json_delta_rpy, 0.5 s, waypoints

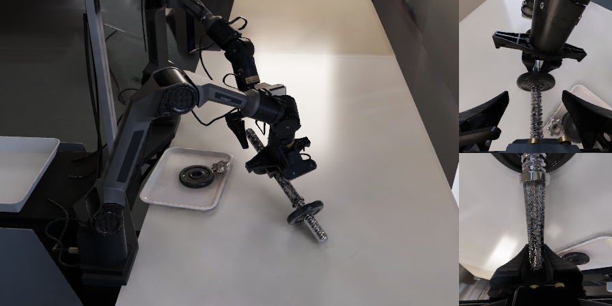R 344 -29 86, -6 42 -91, -85 -50 -17, 25. L 309 26 142, 29 -43 -86, -82 -57 1, 99. Camera 327 -1155 841, -7 84 -53, 100 8 0

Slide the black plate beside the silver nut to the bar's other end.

{"right": {"position": {"x": 0.1, "y": -0.2, "z": -0.1}, "grip": 0.00}, "left": {"position": {"x": 15.4, "y": -22.8, "z": -42.9}, "rotation": {"roll": -0.1, "pitch": -0.1, "yaw": -0.1}, "grip": 1.00}}
